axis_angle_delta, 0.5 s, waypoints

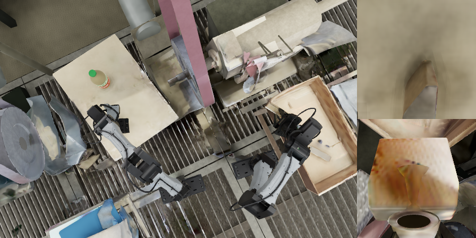R 196 -307 199, 70 -7 -71, -50 66 -56, 27. L 369 380 22, -1 -1 -100, -22 -98 1, 84. Camera 222 127 1487, 6 -2 -100, -32 -95 0

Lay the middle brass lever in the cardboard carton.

right position: -3.4 -12.1 -4.5; rotation: 0.61 0.44 -0.66 42.4; gripper: 0.0
left position: 0.0 -0.3 -0.3; rotation: -0.10 0.35 -0.93 0.9; gripper: 8.4
